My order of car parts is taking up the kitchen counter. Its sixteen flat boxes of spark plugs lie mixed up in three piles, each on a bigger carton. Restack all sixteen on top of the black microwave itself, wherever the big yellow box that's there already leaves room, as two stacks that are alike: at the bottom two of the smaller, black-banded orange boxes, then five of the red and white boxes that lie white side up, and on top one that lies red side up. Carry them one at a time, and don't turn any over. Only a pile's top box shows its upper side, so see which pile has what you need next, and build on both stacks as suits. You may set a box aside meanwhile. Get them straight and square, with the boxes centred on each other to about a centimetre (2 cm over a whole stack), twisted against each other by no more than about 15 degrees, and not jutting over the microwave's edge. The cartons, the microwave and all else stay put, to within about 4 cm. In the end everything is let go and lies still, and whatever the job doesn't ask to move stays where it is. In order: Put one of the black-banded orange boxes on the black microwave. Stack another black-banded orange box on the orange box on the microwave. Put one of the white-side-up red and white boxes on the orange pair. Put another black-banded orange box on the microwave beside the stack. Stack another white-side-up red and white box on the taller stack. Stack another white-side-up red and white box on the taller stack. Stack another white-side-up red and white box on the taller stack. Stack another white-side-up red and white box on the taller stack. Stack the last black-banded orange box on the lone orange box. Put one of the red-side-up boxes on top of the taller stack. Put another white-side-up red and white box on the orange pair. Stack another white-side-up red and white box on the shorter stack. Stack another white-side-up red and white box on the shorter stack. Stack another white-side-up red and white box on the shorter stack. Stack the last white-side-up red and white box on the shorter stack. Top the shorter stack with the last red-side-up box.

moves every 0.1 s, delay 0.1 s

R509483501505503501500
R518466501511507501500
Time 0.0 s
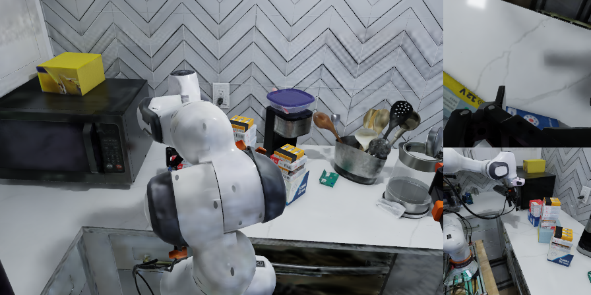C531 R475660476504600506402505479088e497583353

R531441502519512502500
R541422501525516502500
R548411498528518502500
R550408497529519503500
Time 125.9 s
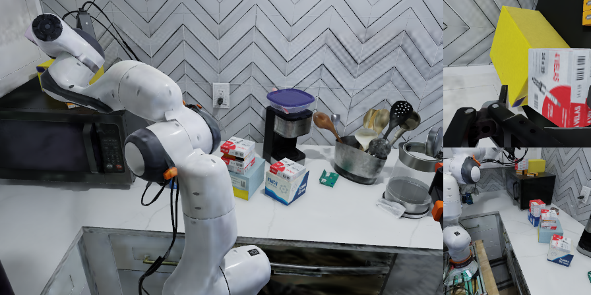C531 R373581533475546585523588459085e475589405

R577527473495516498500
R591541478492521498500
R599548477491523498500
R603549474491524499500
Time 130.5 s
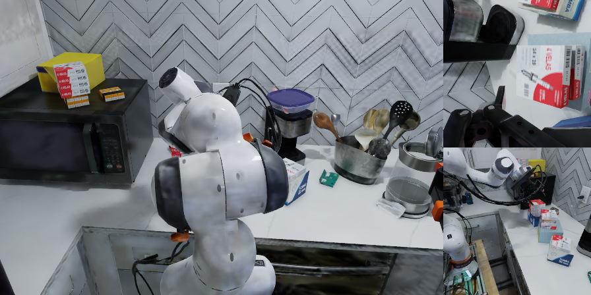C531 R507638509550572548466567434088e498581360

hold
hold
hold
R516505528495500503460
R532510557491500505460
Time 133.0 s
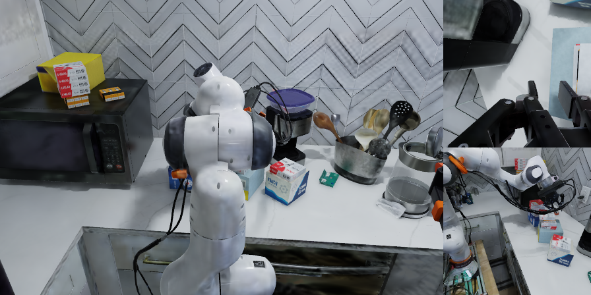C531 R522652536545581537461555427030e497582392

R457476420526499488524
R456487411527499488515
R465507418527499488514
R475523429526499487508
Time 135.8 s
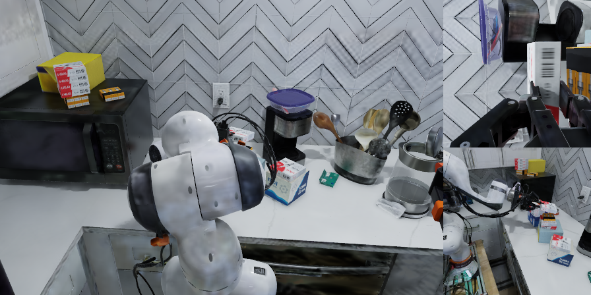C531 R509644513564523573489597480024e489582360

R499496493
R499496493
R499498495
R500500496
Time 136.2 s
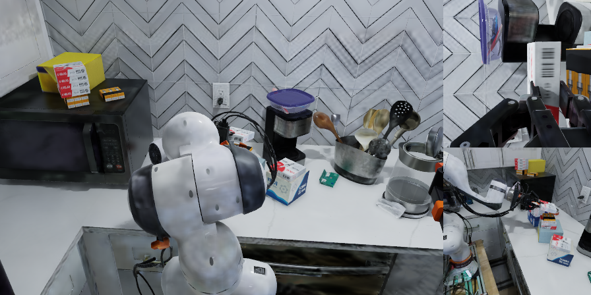C531 R509643512564524573489597479024e489582358

hold
hold
hold
hold
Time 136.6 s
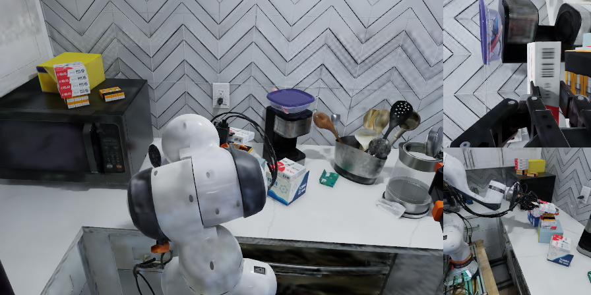C531 R509643511564523573489597479024e489583356

R500500502
R487485504499496500490
R474471507498492500490
R454451510497487500490
R440436513497484500490
R431431514497482499490
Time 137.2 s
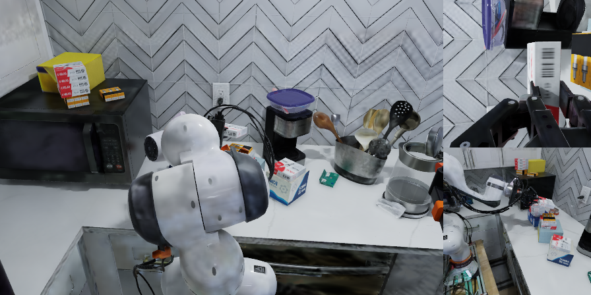C531 R501636513557526578490596475024e490583354

R426432515496481499490
R424438517496481499490
R422442519495481499490
R421446522495481499490
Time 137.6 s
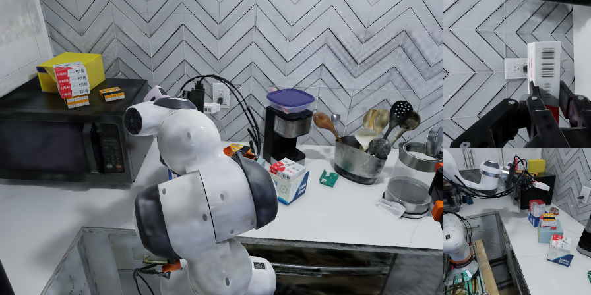C531 R478615515541529587496595470024e493584351

R418449525494480499490
R416453529494480499490
R413455531494480499490
R411457532494480500490
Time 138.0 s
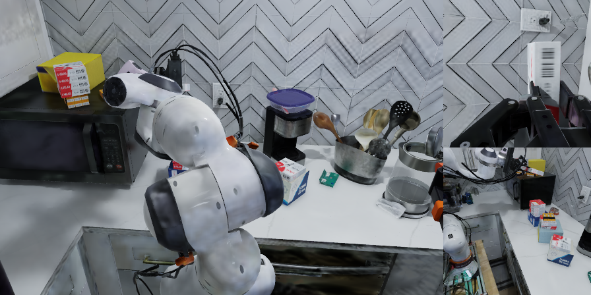C531 R458600517525532591502594467024e496583354

R408458533493480500490
R406460534493481500490
R405461534494481499490
R404465535494481499490
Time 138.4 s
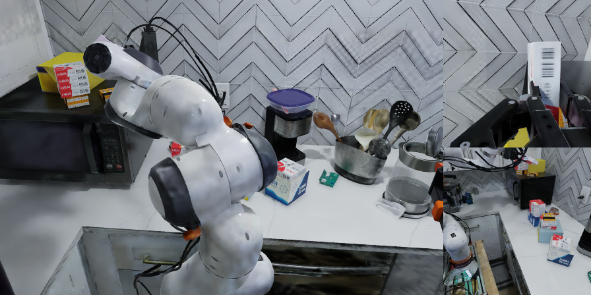C531 R429584521502537593510592463024e495580367

R402468534493482499490
R400472534493482499490
R397476533493482499490
R398485533493486499490
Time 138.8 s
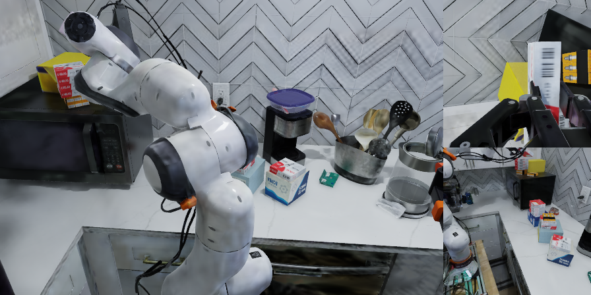C531 R403573526483541590519591462024e489581384

R402494533494489500490
R417507531495494500490
R433516530496497501490
R458523528
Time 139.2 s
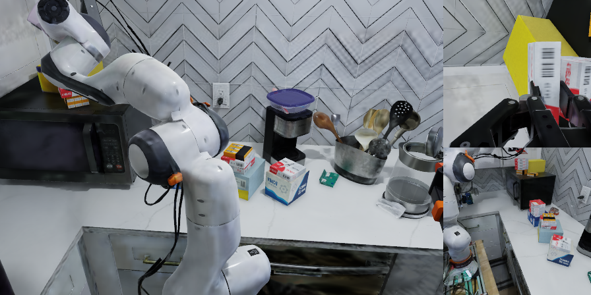C531 R377570530473545585525589462024e477586401

R477527524
R490520519498503501490
R496511513499503501490
R497504510500503502490
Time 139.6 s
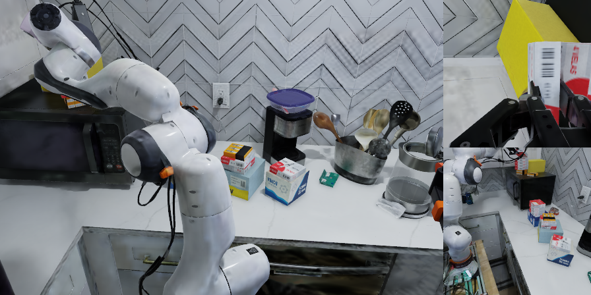C531 R369577535472546584527588461024e472591408

R498503508500503502490
R497504508499503502490
R497505508499503502490
R497505508499503502490
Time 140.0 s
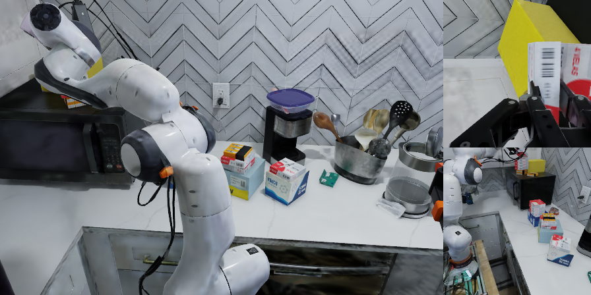C531 R369576535472546584527588461024e471591409

R497505506
R498503503
R500501501
hold
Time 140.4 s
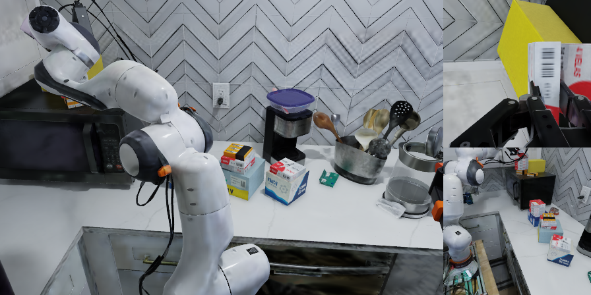C531 R368578537473546585524588460024e470593411

R502498499
R501499498
hold
hold
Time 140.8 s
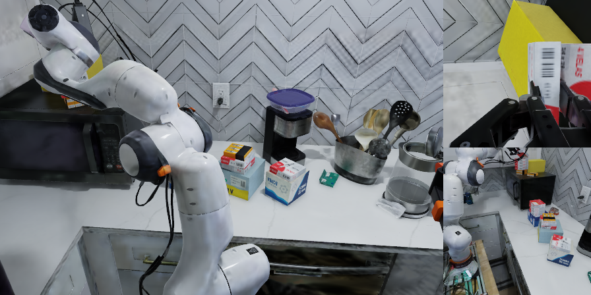C531 R368577537473546585524588459024e470593411

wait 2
R501502500
R502503501499502499490
R502504501
R500504500
R499502497500501500540
R500501495500500501540
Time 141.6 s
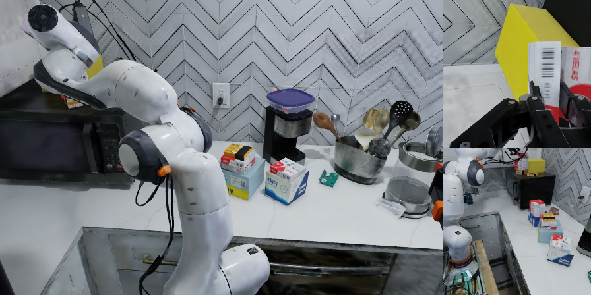C531 R369578537475547585524588458024e470593411

R503501490500500501540
R507502484500500501540
R516503481500500500532
R525504479500500500523
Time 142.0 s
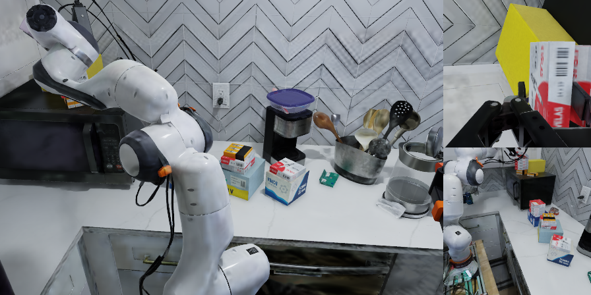C531 R369578536475547585524588458054e470592409

R522505486500500500514
R517507492500500501505
R505510503
R496511513
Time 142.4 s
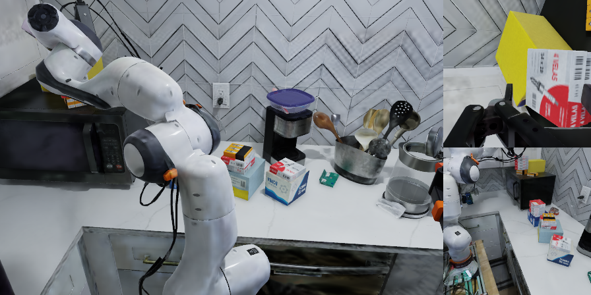C531 R374576533476546586525588459073e474589405

R492510518
R490508521
R491505518
R493503514
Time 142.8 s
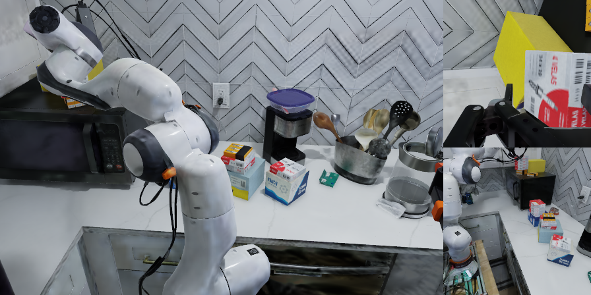C531 R373578535477547585524588458073e473590407

R494502509
R495501506
R495501504
R495502504
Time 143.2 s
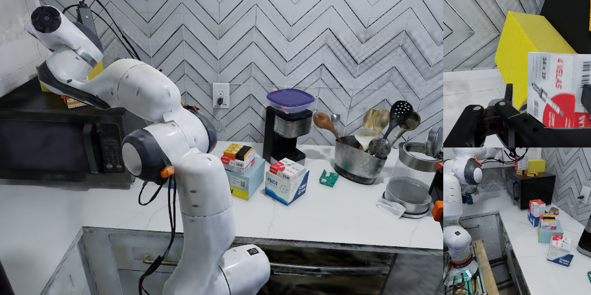C531 R373578537476547585523588458073e472591409

R495502503
R495502503
R496502502
R497502501
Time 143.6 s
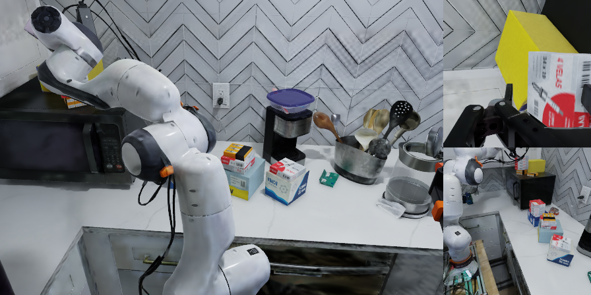C531 R372578538476546585524588459073e472591409

R499501501
hold
hold
hold
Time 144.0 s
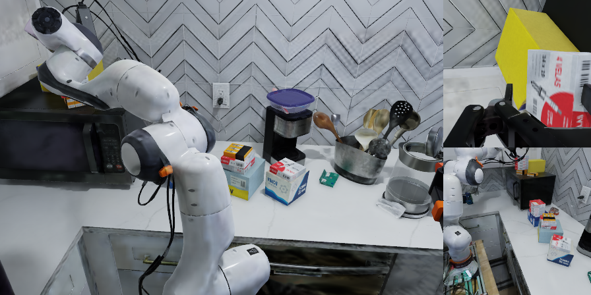C531 R371579538475546585524588459073e471592410

hold
R505498492
R509497485
R517488470500500500515
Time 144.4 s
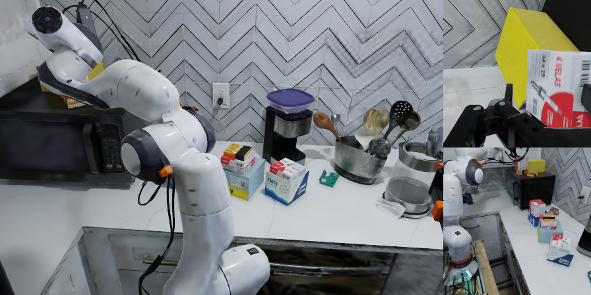C531 R371579538475546585523588459073e472591409

R526482457500500499515
R544495460496502502512
R559512468492504504500
R579534479487506508500
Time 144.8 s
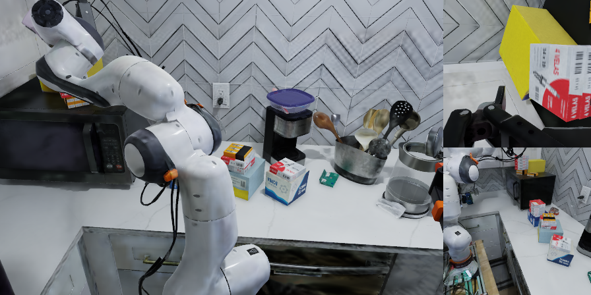C531 R375573531472547584521588458088e476588403

R593549484484507511500
R601557484482508512500
R604559480482508513500
R602560476482508513500
